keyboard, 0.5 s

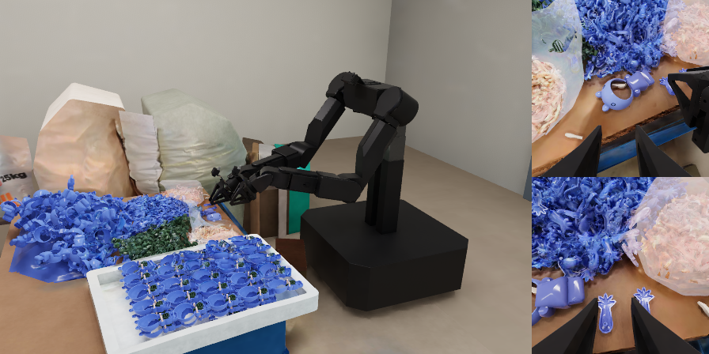R -219 750 1768, -77 59 -25, -30 1 95, 31. L -127 709 1670, -79 62 -1, -1 0 100, 32. Camera 811, 0 34 94, 100 0 0

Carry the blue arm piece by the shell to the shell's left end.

R> a25 r23 w87 i1 q2 l1 L> a68 f20 w62 j7 x1
